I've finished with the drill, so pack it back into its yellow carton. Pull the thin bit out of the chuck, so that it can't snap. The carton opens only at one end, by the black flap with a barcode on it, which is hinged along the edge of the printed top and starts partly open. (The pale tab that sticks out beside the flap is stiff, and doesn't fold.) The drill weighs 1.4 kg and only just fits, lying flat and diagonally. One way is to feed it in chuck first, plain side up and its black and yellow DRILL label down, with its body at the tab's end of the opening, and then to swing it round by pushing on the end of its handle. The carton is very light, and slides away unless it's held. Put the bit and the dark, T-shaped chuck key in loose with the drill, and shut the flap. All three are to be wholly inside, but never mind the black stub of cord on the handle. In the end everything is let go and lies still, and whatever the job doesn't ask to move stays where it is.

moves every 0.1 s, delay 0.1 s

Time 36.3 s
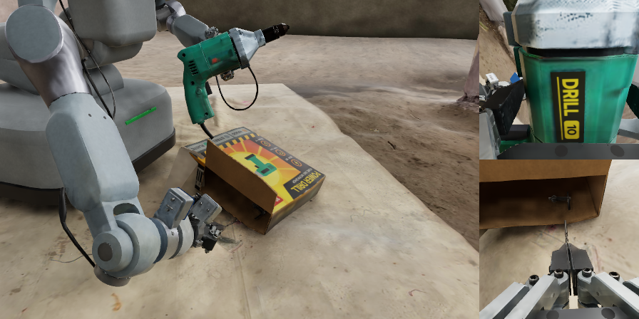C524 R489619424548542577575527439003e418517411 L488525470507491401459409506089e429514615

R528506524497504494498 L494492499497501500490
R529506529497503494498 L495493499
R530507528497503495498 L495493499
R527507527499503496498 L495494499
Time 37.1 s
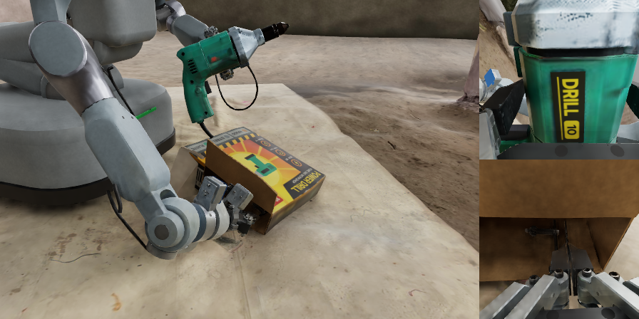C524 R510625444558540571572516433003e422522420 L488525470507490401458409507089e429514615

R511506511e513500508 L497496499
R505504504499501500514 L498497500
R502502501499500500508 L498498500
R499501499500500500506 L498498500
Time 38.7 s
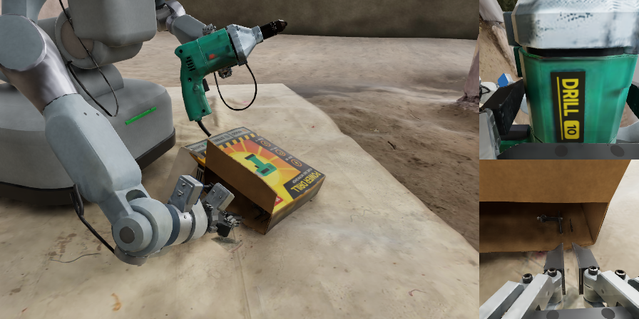C524 R497617431558539572572518432010e406519412 L487523470506488401459409508089e429514615

R474454495514502506512
R477445504518502508521
R476440505520503509515
R476437509520502509522
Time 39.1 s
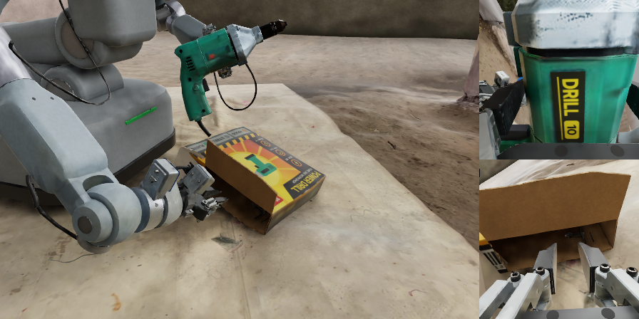C524 R486597429557529576565540436027e390513405 L487523470506488401459409508089e429513615

R476438512520502509515
R479437517521502509523
R479438521521502509516e464470487
R481440526520502509524e465468488
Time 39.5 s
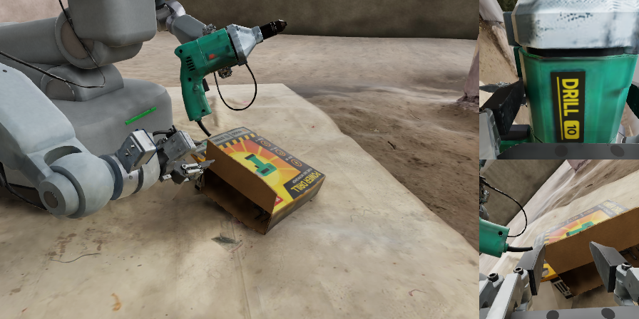C524 R479575433558516580556563447048e376506402 L487523470506488401459409508089e429513615

R480443530519502510517
R482442535520502509525
R484441535520502509517
R485445535518501508523
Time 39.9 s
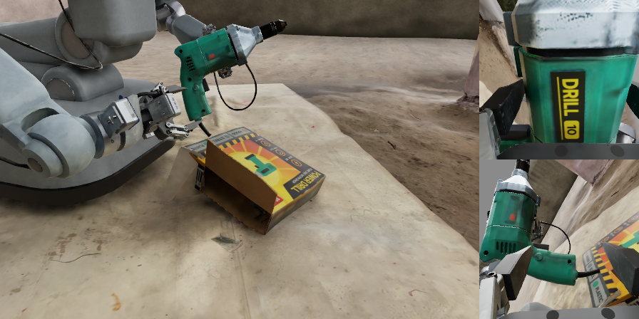C524 R472550443561500579544583466075e363494399 L487523470506488401459409508089e429513615

R485449533517501508515
R489462524512501506514
R492476517508500504507
R497488508503500501500e499489494
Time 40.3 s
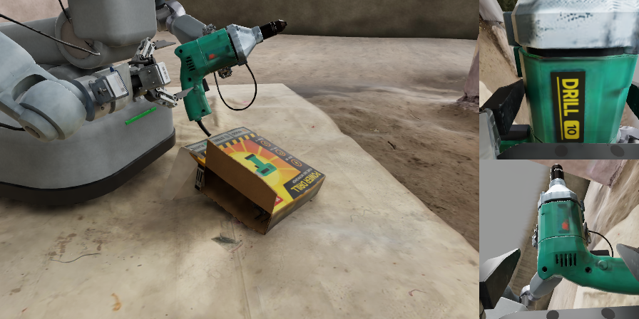C524 R467529455564488576533593486099e353484399 L487523470506488401459409508089e429513615

R498496503e502493494
R499501502
R499501502
hold
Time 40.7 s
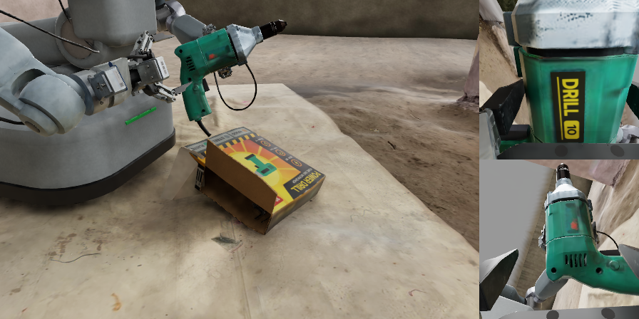C524 R467527456564487575533593488101e353482398 L487523470506488401459409508089e429513615

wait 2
R502501507499497501500
R505501513498494501500
R509500521497491500500
R512501526496489499500
R513500528497490499500e526512489
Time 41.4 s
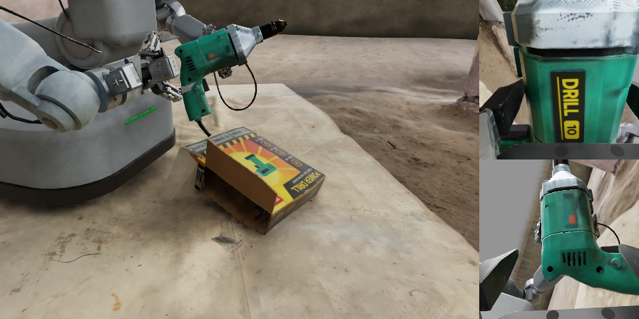C524 R468528461559490580533594487101e356484397 L487523470506488401459409508089e429513615

R514499528497491499500e527509489
R510499525498494500500
R509497522499497500500
R507498519
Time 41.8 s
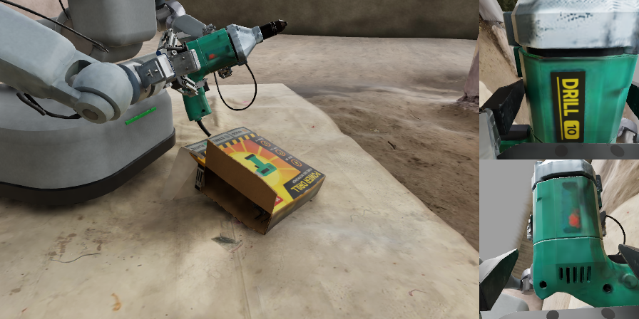C524 R473529472549494587535593487101e365490394 L487523470506488401459409508089e429513615

R507497516e511502495
R507498515e512500493
R506499516
R506498514
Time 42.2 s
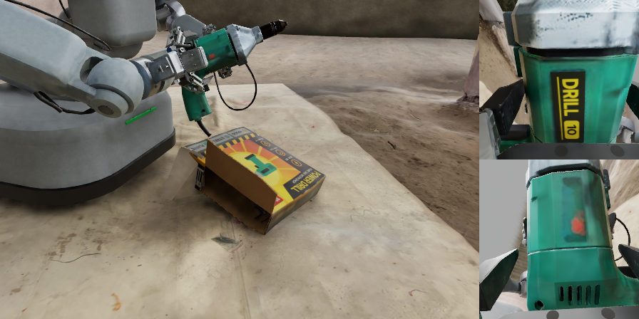C524 R476528479548494587535593487101e368491393 L487523470506488401459409508089e429513615

R505498511
R503499506501500500466e507499496
R500499503501500500466e506496494
R499500500500499500473
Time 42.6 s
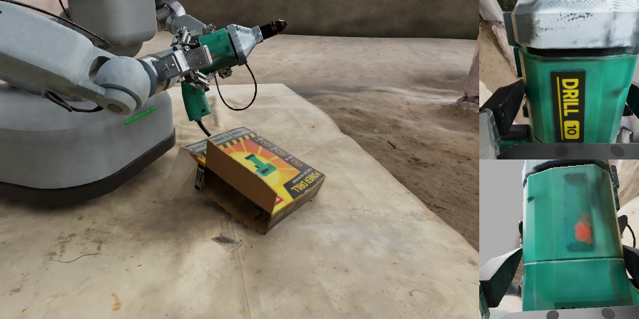C524 R478528482548493587535593488091e369493394 L486523470506488401459409509089e429513615

R499499500500499500480
R499498500500500500480
R499498500500500499480
hold
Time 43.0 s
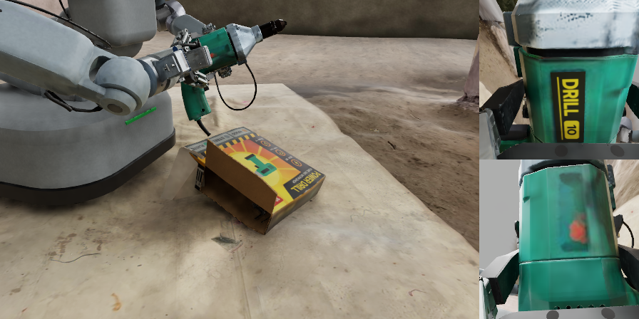C524 R478528482548494587535593488087e370492393 L486523470506487401459409509089e429513615

hold
hold
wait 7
R500498501 L500503500500500500514
R500496501 L500504500500500500513
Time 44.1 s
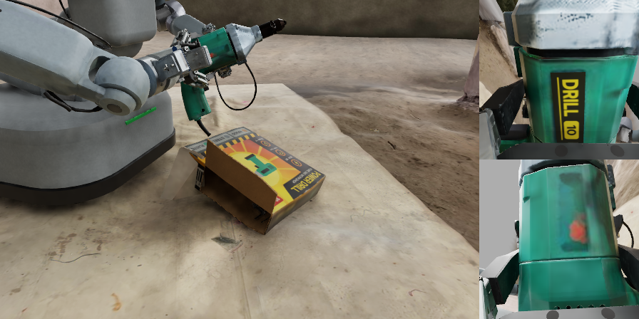C524 R478528482548494587536593487087e370492393 L486523470506487401459409509089e429513615

R500495500 L500506501501500500512
R501492500e505492492 L500510501
R502491500e506492492 L501510501
R502491500 L503509501e509497505
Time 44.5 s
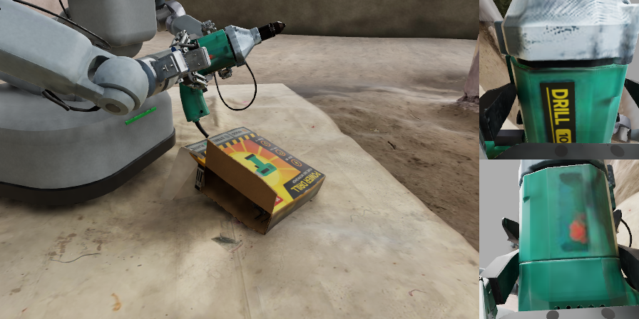C524 R477529482548495588535593486087e370491392 L486522470506486401458410510101e429514615

R503491500 L507508501e513497505
R503491501 L510507502
R503491500 L511507502
R502491501e505495495 L511508502
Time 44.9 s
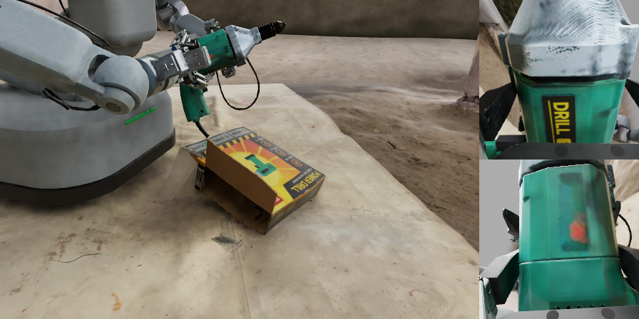C524 R477529482548495588535593486087e371490391 L489521470506486401458410511102e433513615

R502491501e505495495 L508509502
R502491500 L503510501
R503491500 L501510501
R503491500 L501510501
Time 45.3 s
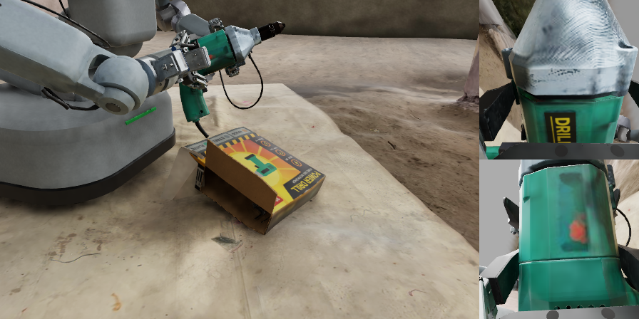C524 R477529482548495588535593486087e372489390 L491520471506486401458410511102e434513615

R503490500 L501510501
R503491500 L500510501
R503490500 L500509501
R503490500 L500507501
R503489501 L500507501
R503489501 L500507501
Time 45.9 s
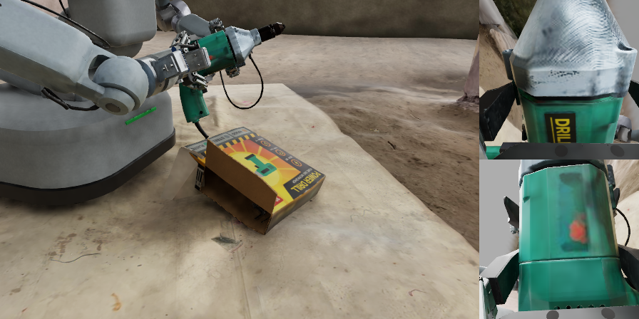C524 R477530482548496588534593486087e372489389 L491521471506487401458410510102e434513615

R503489501 L500505501
R503489501 L499503501
R503489501 L499502500
R502489501
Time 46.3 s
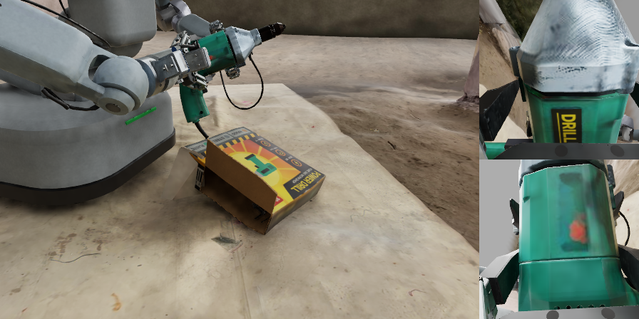C524 R477529482548496588534593486087e372489389 L491522471506488401458410509102e434513615

R502489501
R502490501 L499501500500500501464
R502490500 L499501500500500501464
R502491500 L499501500500500501473
R502490500 L500502500500500500477
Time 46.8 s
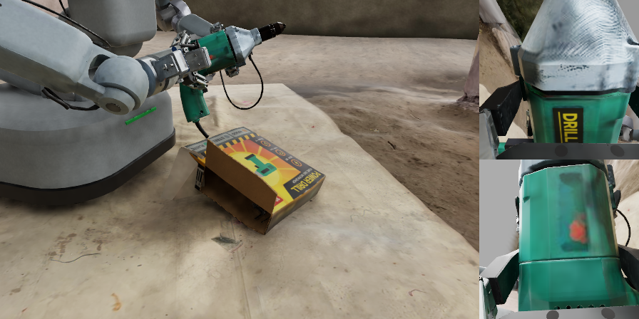C524 R477529482548496588534593486087e372489389 L491522471506488401459409509090e434513615

R502490500 L500502500500500500477
R502490500 L500502500500500500476
R502490501
R502490501
R501494501
R501497501501500499490
R501499501500500500515
R500501501500500500515
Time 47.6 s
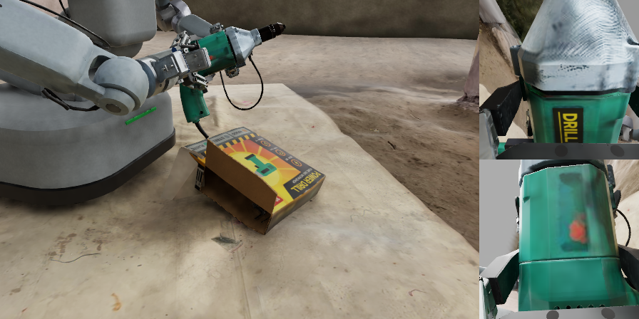C524 R477530482548496588534593486088e372489390 L491523471506487401459409509090e434513615

R502500500500501499513 Le507496504
R503501499501503499500 L500496500e508496505
R508499498502508499500 L500495500
R511498498504511499500e492502505 L500495499
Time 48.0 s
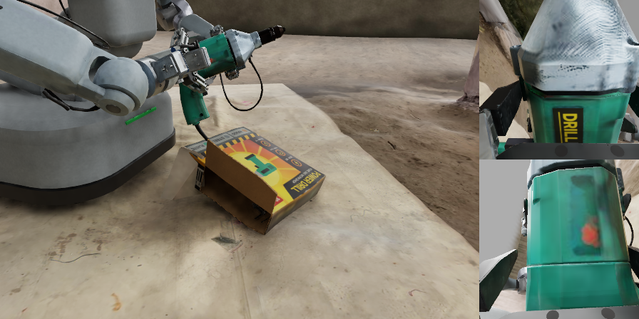C524 R478529483550494586535593486102e372489390 L491524471506489401459409508090e436512616

R512496499505513499500 L499494499
R511496500505513499500 L498494499
R506498501503507499500 L498494499
R502498501 L498493499
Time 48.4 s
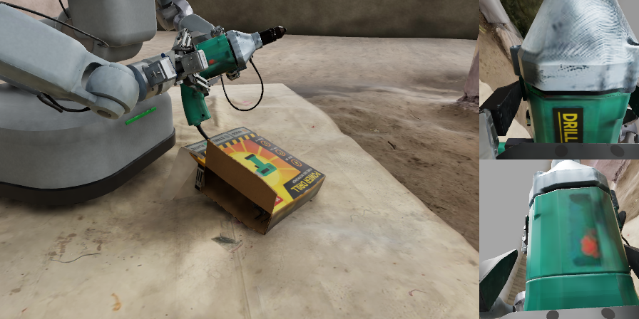C524 R482528482564488576534593486102e368491393 L492525471506489401459409507090e436512616

R501498501 L497493499
R501498501 L497493499
R500498501 L498493499
L497493499
L497493499
L497493499
R501498501 L497493499
L497493499
L498494499
L498495499
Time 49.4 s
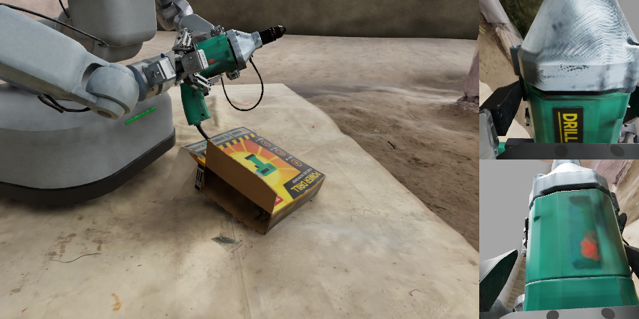C524 R483528483564487576535593486102e368492394 L492524471506489401458409508090e436512616

L498495499
L499496499
L499496500
L499496500
L499496499
R499501500500500500464 L499496499
R499501500500500500464 L499496499
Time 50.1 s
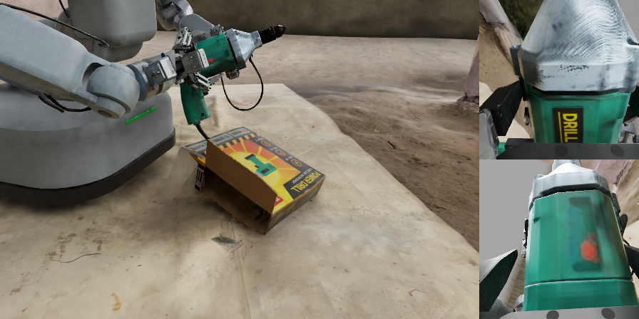C524 R483527483564487576535593486102e368492394 L491524471506489401458409508090e436512617

R499500500500500500470 L499497499
R498498501500500500479
R498498501500500500479
R499498501501500500479
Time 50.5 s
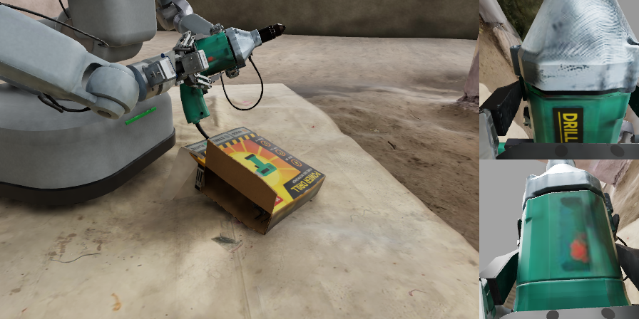C524 R483528482565488575534593485089e368492394 L491523471506488401459409509090e436512617

R499499501
R499499501
R499497501 L500500500500500500514
R499496501 L500501500500500500512
R499496501 L500501499500500500510
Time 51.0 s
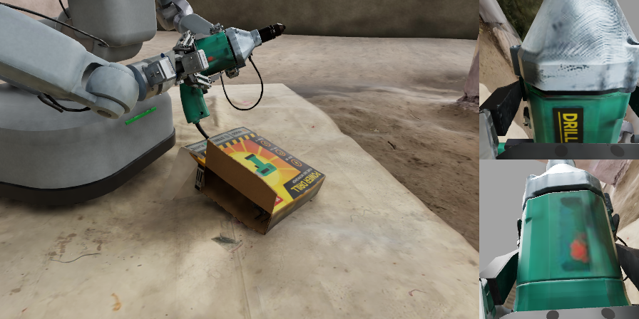C524 R483528482565488575534593485089e368491394 L491523471506488401459409509091e436512617

R499495500 L501504500
R499495500 L501506504
R500495500 L501506508
R500495500 L501508513
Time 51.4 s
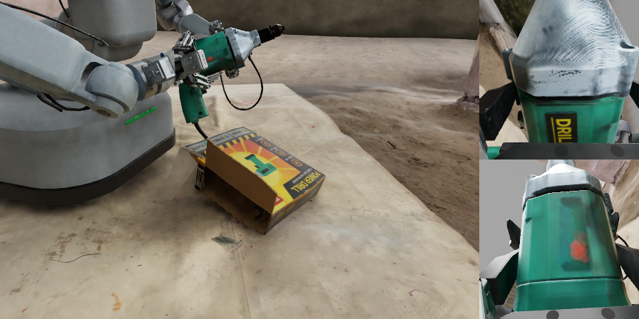C524 R483528483565489575534593485089e368491393 L490522471505486401459410510101e436512617

R500496500 L502508516
R501496499 L502508519
R501496499 L502509522
R499492498500499499490 L502510531
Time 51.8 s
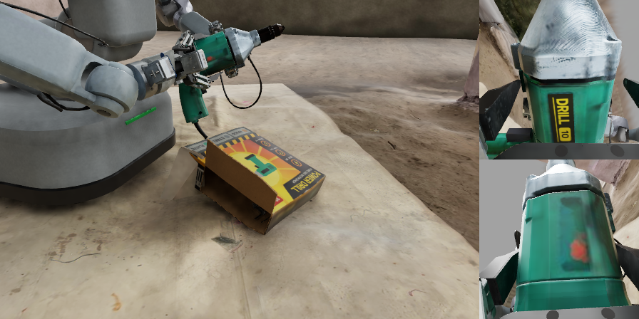C524 R483528483565489576534593485089e368491393 L490522476505486401459410511101e435509620

R498488496499499499490 L502513539503499500500
R497481494498498499490 L506521537510500500494
R496476492497497499490 L509525531516502499494
R494480490497497499490 L514529523524504497484
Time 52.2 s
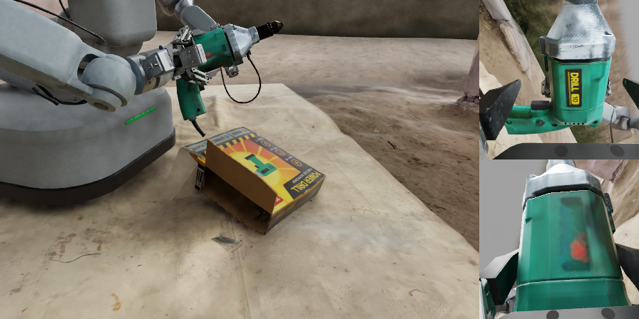C524 R481525481563492577533593483089e368486390 L491527490504494400459409504098e437498629

R493485488497497499490 L517535519529506496487
R491495485496496499490 L519533517531507496480
R491499482496496499490 L521533517532506495486e541474508
R490506477495496499490 L521532516532506495479e542481502
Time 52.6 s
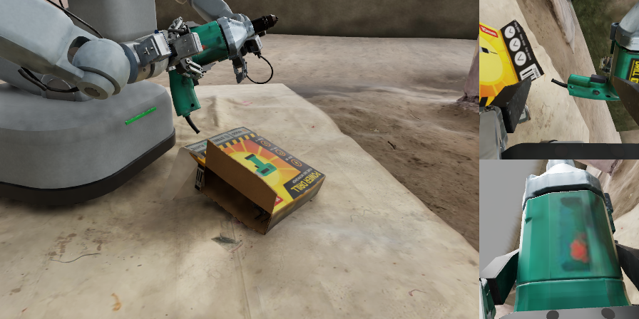C524 R478523476558496581534592479089e368477385 L496541497496534406455416471078e447488635

R489510473494496499490 L519534517532507495486
R488512472494496500490 L520532516531508495479
R488511472494496500490 L521533517531508495486e576463483
R488511472494495500490 L523537522535508495479e582458472
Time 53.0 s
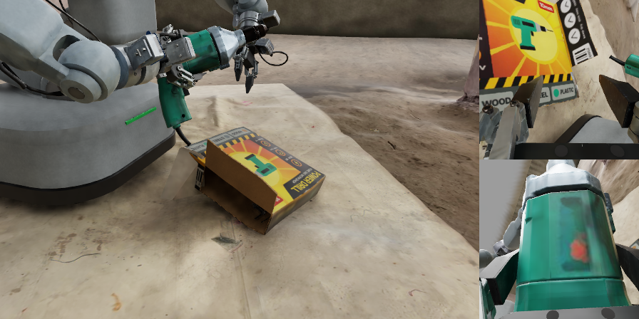C524 R472528467553504585535590474089e369470382 L502555501491569428447435445055e467480633

R488511472494495500490e501489497 L526542527539508495486e589455457
R490511471494496499490 L530545532543508493479e590458442
R490510471494496499490 L535547536546509492486e589461428
R489511471494496500490 L535549533539508492485e570475428
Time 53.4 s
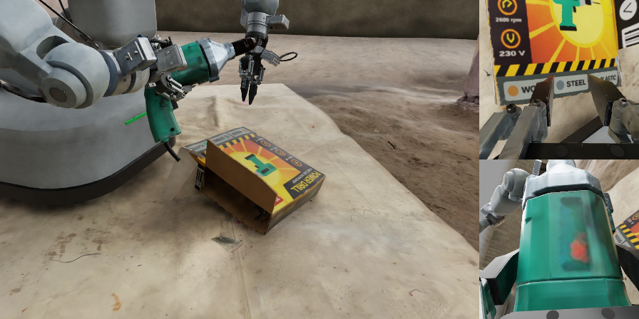C524 R466533457546512588537587469089e370465381 L505569505487592462440462429032e492471620

R489510470494496500490 L532546523527506493492
R489510471494496500490 L516547515513501497495
R489511471494496500490 L509544506504500499500
R489511471494496500490 L504537510e506503486
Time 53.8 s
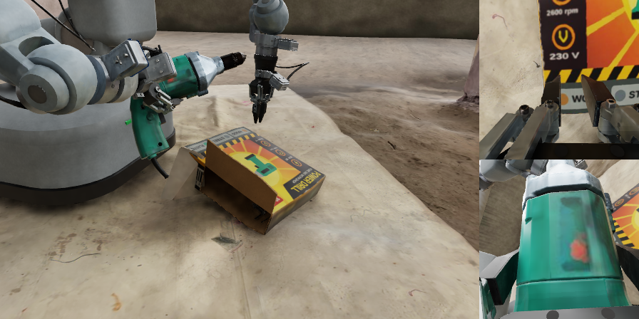C524 R461539447540520589539584463089e371462379 L513587511492599492433488427021e510468599

R489511471494496500490 L503527511e508495487
R490510472495496500490 L507518513502499498500
R490509473495497500490 L507516511
R494506479496498500490 L504516510e505495492
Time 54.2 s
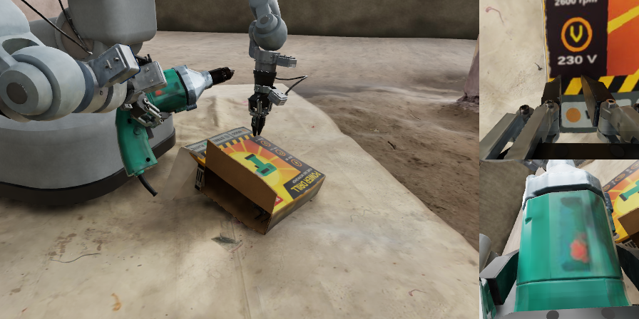C524 R455545437533528590541581459089e372461379 L512597513491599492433488427021e512469595

R496503485 L503516511e506493490
R500499492 L505514513
R501498496 L506514512
R501497497 L503514512
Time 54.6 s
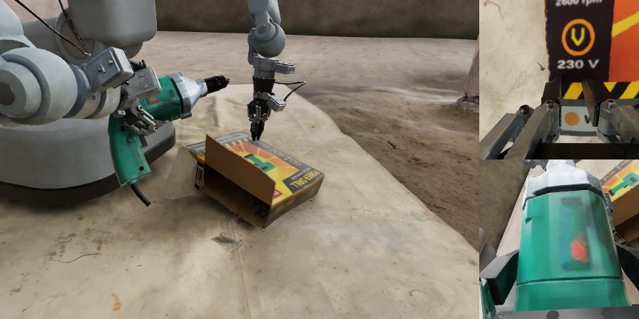C524 R454547433532531590542580457089e372461379 L512602516491599492433488426021e513468593

R501496497 L501514513e505495492
R501496497 L502512512e506492490
R502496498 L504509511
R501496498 L506506508
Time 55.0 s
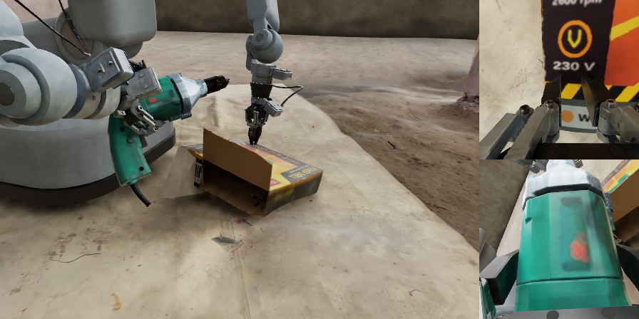C524 R454547433532531590542580457089e372461379 L510606518491599492433488426021e514467591

R501496498 L506503505
R501496498 L505502504
R502496498 L505502504
R502496498 L505502504
R501497498 L505502504
R501497498 L505502504
R501497498 L504502503
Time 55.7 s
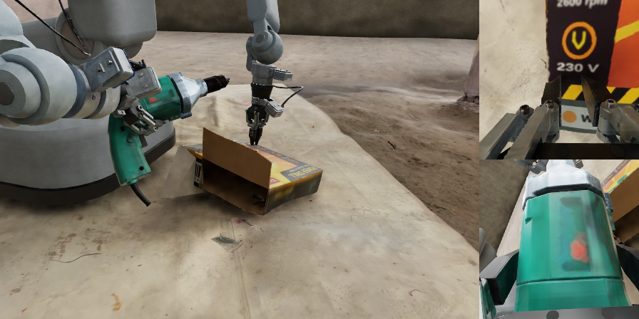C524 R454547432532531590542580457089e372461379 L511607519491599492433489426021e514467591

R501497498 L502502502
R501497498 L501501502
R501499498
hold
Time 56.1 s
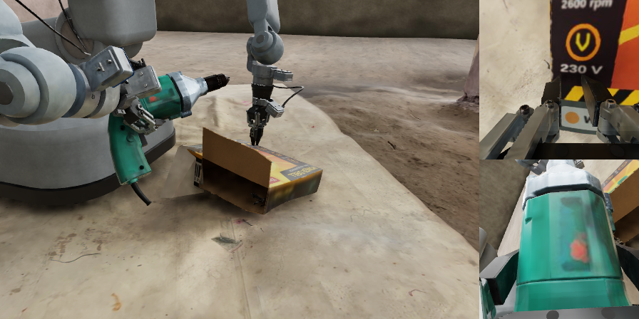C524 R454546432532531590542580458089e372461379 L511607520492599493434489426021e514467591

hold
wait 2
R501502499498499499490
R500505497496498498490
R499513494492496496490
